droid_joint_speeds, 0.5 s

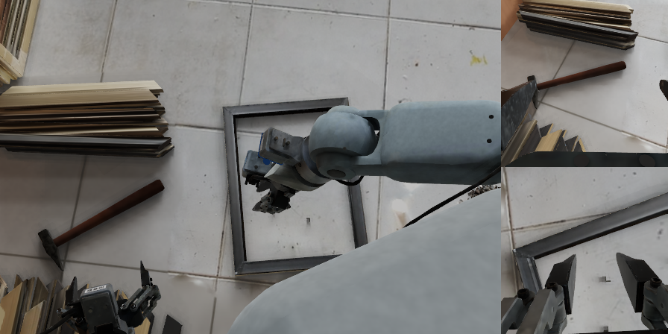R joints -29 48 -50 92 49 -41 -4, 344 -64 94, 11 38 -92, 82 -55 -13, 37. L joints 114 -75 -30 -122 -9 15 0, 299 209 235, 80 -13 -58, -16 -99 0, 101. Camera 94 57 1204, 27 -11 -96, -39 -92 0

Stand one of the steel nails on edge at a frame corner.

[0.54, 0.48, -0.94, -0.46, 0.04, 0.04, -0.26, 0.74, 0.00, 0.00, 0.00, 0.00, 0.00, 0.00, 0.00, 0.00]
